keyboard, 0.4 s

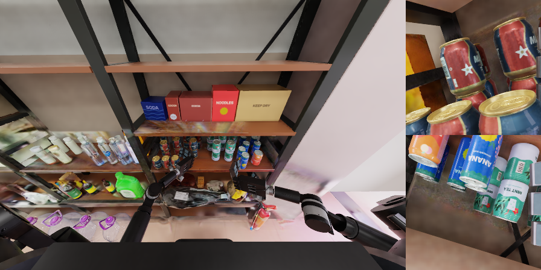R 277 599 441, 46 1 89, 83 37 -43, 73, tips -111 -56 137, -129 -137 140, -105 -157 138, -80 -176 130. L -216 641 572, -85 -1 53, 50 -38 78, 86, tips -110 52 140, -138 148 139, -114 170 136, -87 187 129. Base. Camera 720, 0 58 81, 100 1 0

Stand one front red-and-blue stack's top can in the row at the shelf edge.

R> x1 L> d49 r17 s17 k1 e6 l1 x1
